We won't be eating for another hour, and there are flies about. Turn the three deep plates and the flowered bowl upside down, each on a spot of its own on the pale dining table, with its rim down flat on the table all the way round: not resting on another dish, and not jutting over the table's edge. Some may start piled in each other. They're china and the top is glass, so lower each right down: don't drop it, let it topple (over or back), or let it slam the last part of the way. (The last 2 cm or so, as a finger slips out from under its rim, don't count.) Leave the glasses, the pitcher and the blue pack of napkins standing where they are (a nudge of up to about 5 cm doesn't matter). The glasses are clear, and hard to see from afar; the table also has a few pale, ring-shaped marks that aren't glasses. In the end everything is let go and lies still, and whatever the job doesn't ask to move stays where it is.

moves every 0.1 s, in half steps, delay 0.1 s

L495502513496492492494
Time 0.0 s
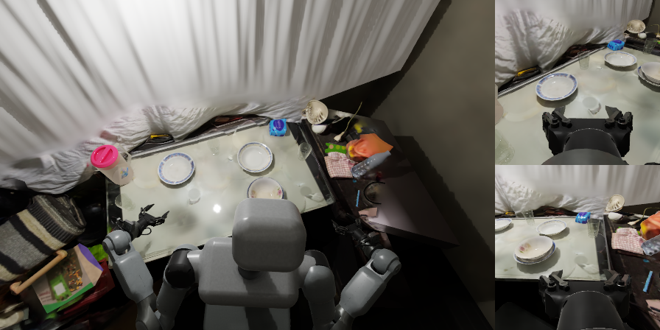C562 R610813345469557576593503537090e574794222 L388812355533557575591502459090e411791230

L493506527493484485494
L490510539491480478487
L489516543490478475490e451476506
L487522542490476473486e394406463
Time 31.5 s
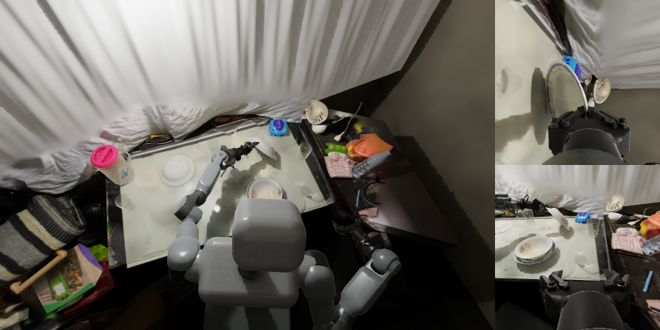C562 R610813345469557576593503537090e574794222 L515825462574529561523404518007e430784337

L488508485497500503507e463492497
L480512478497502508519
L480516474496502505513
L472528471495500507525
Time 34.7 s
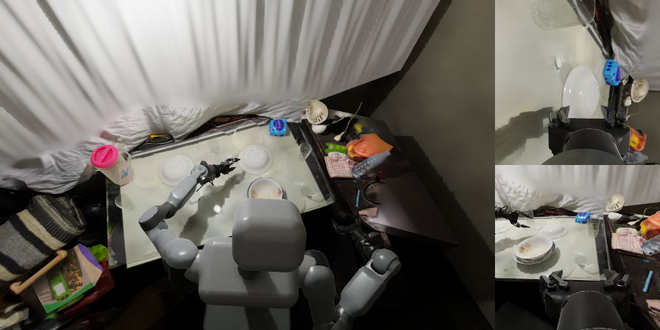C562 R610813345469557576593503537090e574794222 L482842436565553555541415534071e395778321

L498498489
L499514491
L496516492
L496516492
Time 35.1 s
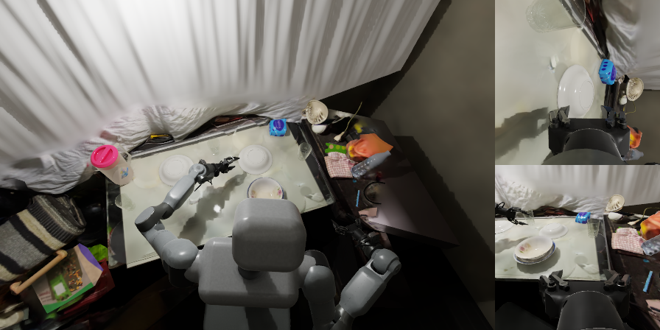C562 R610813345469557576593503537090e574794222 L481838436565553555541415533071e392776320

L496516492
L498512493
L497508497
L499504497
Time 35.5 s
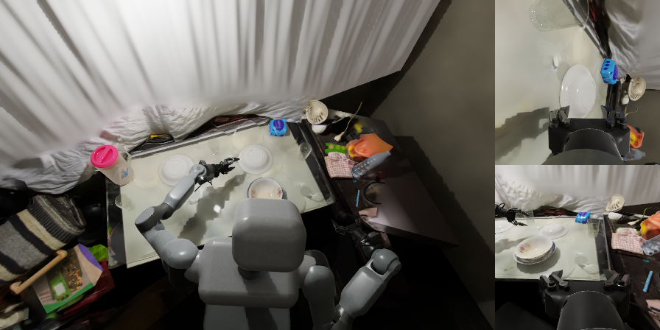C562 R610813345469557576593503537090e574794222 L481840435565554554542416534071e392777320

hold
hold
hold
hold
L506498470497506503490
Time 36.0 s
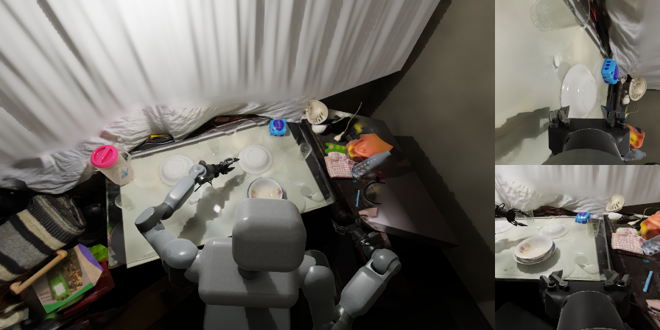C562 R610813345469557576593503537090e574794222 L481840434565554554542416534071e391776319

L512496441496510505490
L512494453499508504493
L513494450497508503484
L511492438496510505485
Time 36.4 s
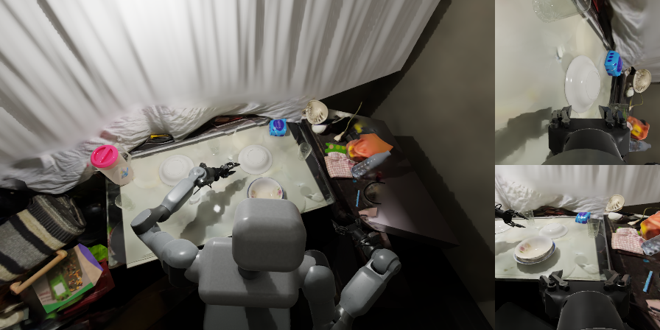C562 R610813345469557576593503537090e574794222 L482840426565557549547418534060e388775316

L513492428496510505490
L517490428496512505483
L516490425496512505485
L514488429496512505489
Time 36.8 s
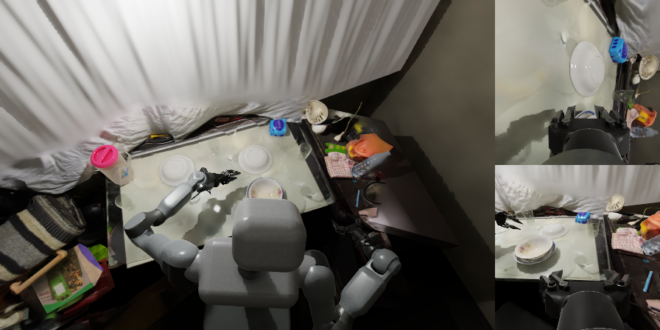C562 R610813345469557576593503537090e574794222 L484839412566562543553421533039e383772312

L515492427496512505486
L516492425496512505488
L516496425495510507492
L521498429497510508500
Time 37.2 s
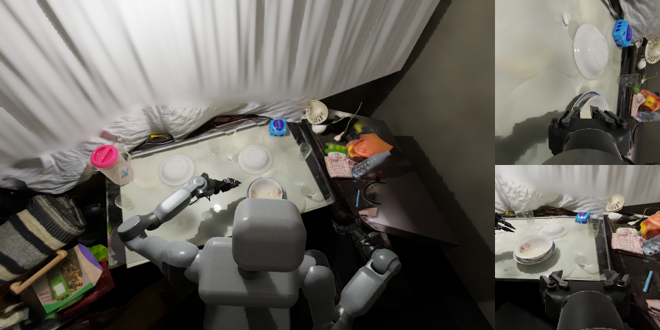C562 R610813345469557576593503537090e574794222 L486838397566566536559425531023e378769308

L525500430498512506500
L522504438496512505500
L515504458497506503500
L518510479499504502500e508514496
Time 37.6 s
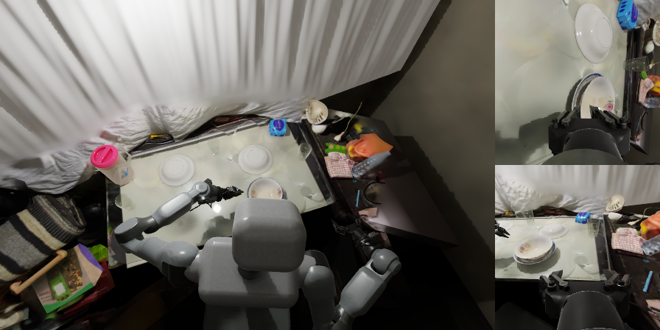C562 R610813345469557576593503537090e574794222 L490839385565570530564429528022e376768306

L521518488
L524518493500502500500
L516516497
L513514498497502501500
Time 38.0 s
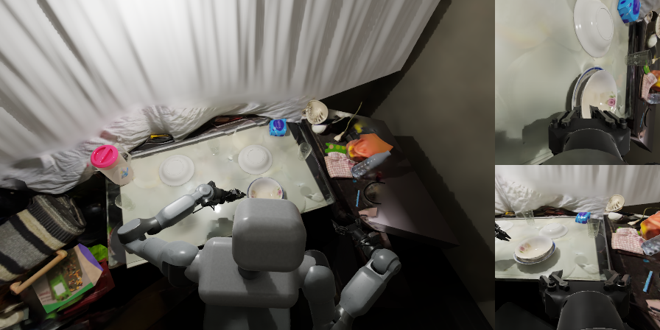C562 R610813345469557576593503537090e574794222 L494842382565571529566429526022e378771306

L511510498
L510506501
L508506501
L509506499
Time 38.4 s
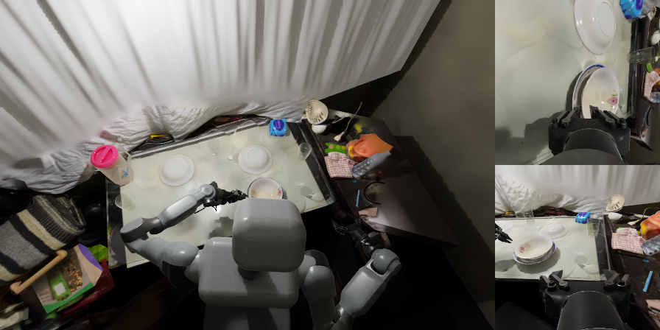C562 R610813345469557576593503537090e574794222 L496844381564571527566430527022e380772307

L509508499
L509508499500502500500
L504504499
hold
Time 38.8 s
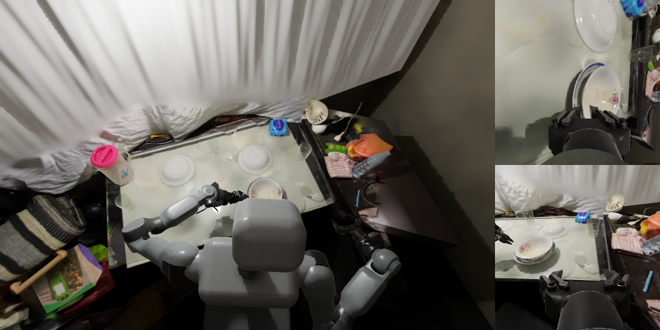C562 R610813345469557576593503537090e574794222 L497845381564572527567430526022e381773307

L501498503
L501498503
L501498503
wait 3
L514512503
L526524505
L530532506
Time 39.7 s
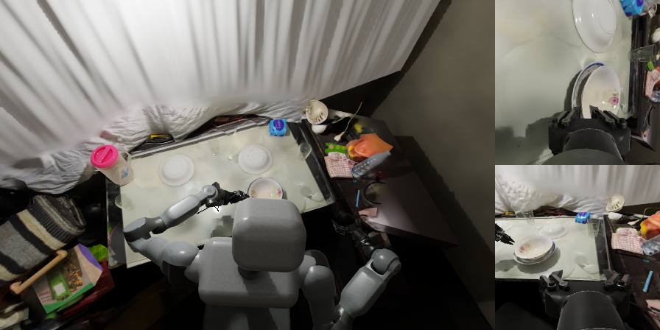C562 R610813345469557576593503537090e574794222 L499847382565571527567430526022e382775308

L528536510
L528538512
L528538512
L523534512
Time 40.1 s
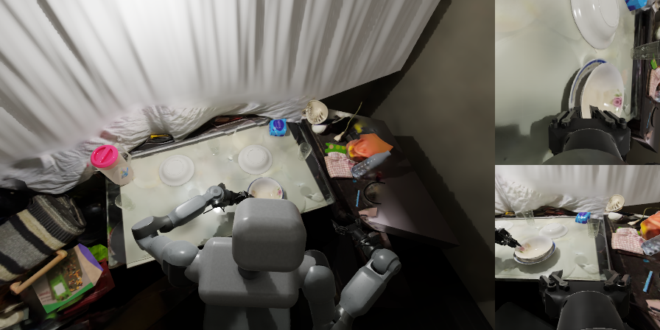C562 R610813345469557576593503537090e574794222 L506853383565571527567430526022e388780311

L522530510
L511522506500498500478
L499518502500500500478
L496510499499500502488
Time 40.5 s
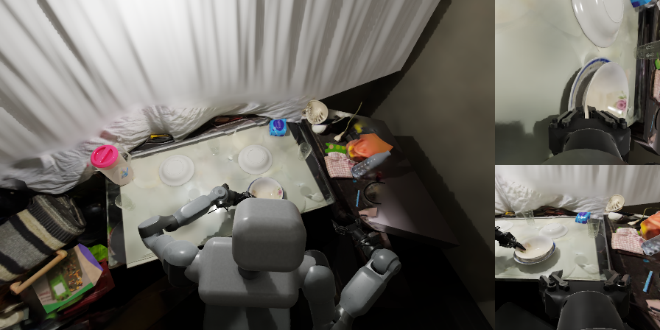C562 R610813345469557576593503537090e574794222 L509859385565571527567430526008e393783313

hold
L501472498
L501442498
L502416505
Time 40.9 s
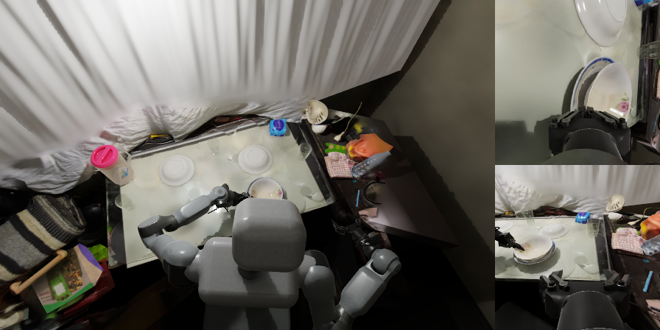C562 R610813345469557576593503537090e574794222 L508858384563573526568432527004e392782313

L507406509504500495496e487490495
L506440506e494500494
L508474501
L503494497
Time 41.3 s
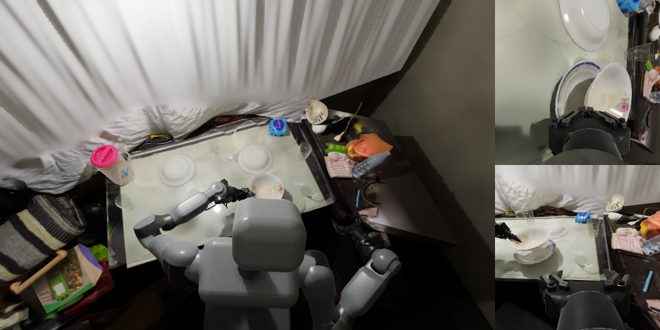C562 R610813345469557576593503537090e574794222 L508845385564572527567431526004e390780313

L504494499
L504492499
L504492499
L504494499
L501496503
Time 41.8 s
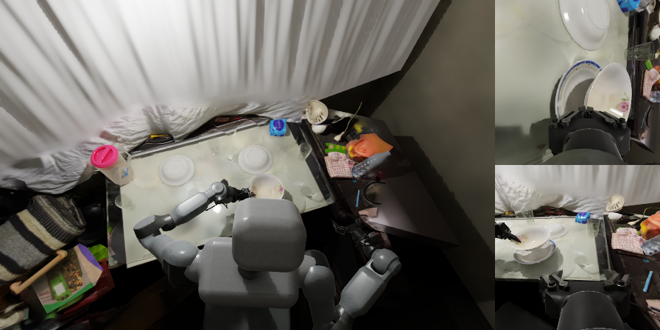C562 R610813345469557576593503537090e574794222 L509845385564572527567431526004e390780313

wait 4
L493486508507508509496
L486474516514516520496
L480466527522520522496
L477466530522522521496
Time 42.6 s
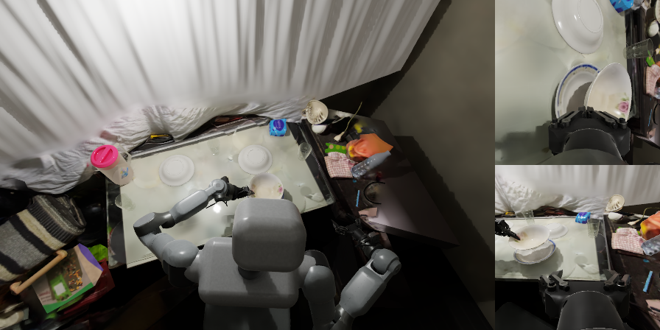C562 R610813345469557576593503537090e574794222 L507841387560575527574435516004e390778316

L470472532520524522496
L468472537522524522496
L462474542522524521496
L458476542521524520496e486444535
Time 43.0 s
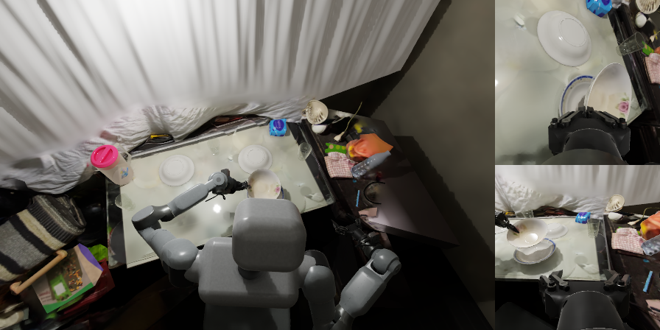C562 R610813345469557576593503537090e574794222 L501835393554579529584446492004e389772321

L456478548521524520496e485436537
L454478552521524520496
L453482549521524520496
L455482550521524518496
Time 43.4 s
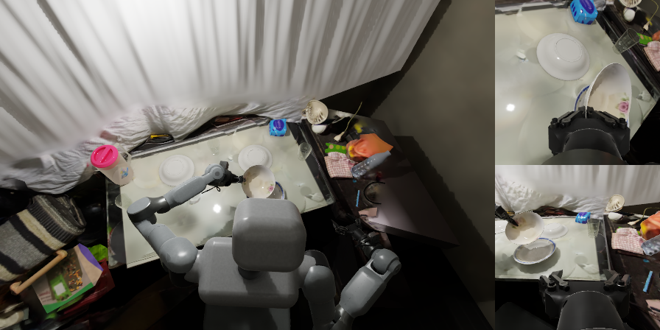C562 R610813345469557576593503537090e574794222 L494830402549581531586461468004e386761328

L452482551521524518496
L450482552521524518496e489408530
L448484552523524519496e491424520
L449482554524524517496
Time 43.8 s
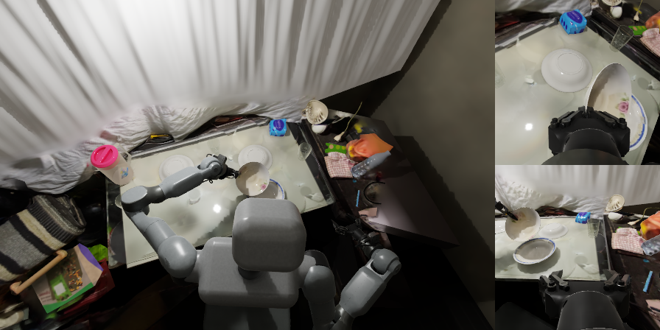C562 R610813345469557576593503537090e574794222 L486826411546582535581477446004e384745333

L451482549524524515496
L454480547524522515496
L456478546525522513496e493448502
L459476545527522514496e493442502
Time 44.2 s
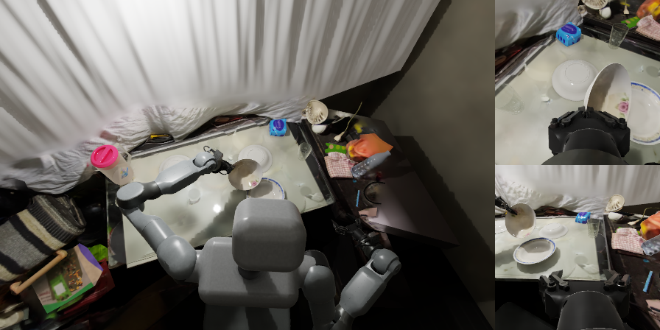C562 R610813345469557576593503537090e574794222 L479822419546580540570495429004e382737334

L452478545529520514496
L456480540529520514496
L460480535529520514496
L465476532530520513496
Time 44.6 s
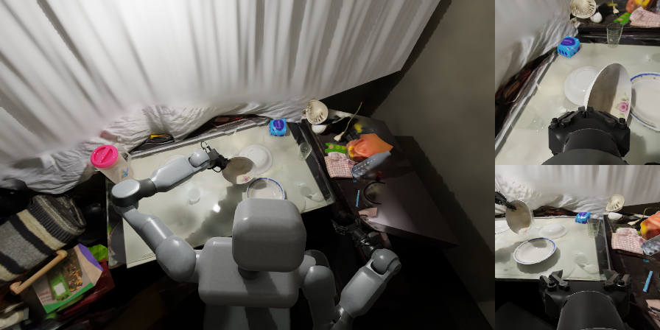C562 R610813345469557576593503537090e574794222 L471817427545575548557517419004e380729333

L467476527530518513496e486476485
L468476525530516513496e486480485
L471474522531516513496
L472476520533516514496
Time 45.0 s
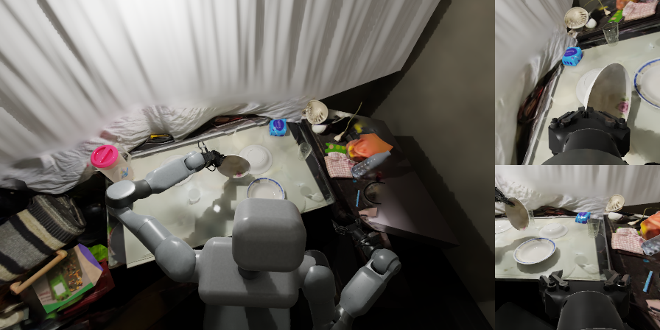C562 R610813345469557576593503537090e574794222 L466812431547568557542539418004e377726330

L476480515533514514497
L476482513533512514497
L480482508533512514496
L483484505533510516497
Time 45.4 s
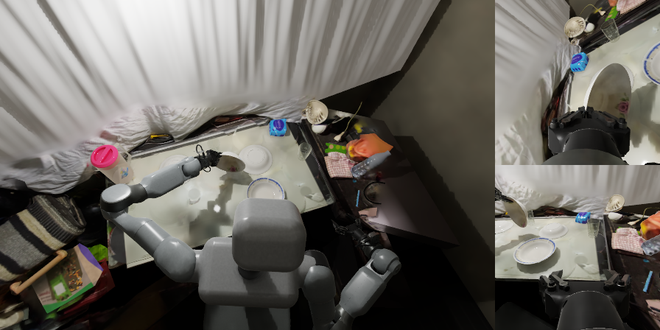C562 R610813345469557576593503537090e574794222 L461808434547558567528562426004e374725326

L487490502533510516496e486518478
L490496499533510516497e488524481
L489510494533506514496
L494516494535506516496
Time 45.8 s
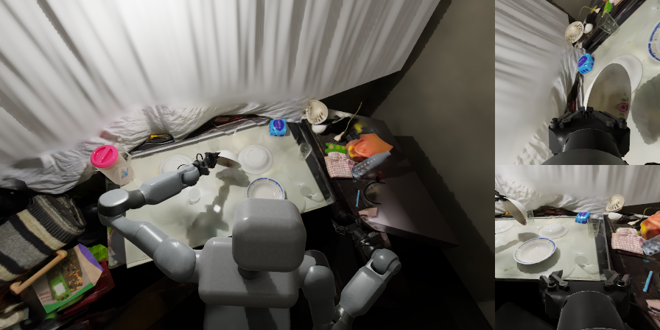C562 R610813345469557576593503537090e574794222 L459807434546546576514580442004e372728322

L495536485532504518496
L499542485532504518496
L507550481532504518496
L503548484530502517496
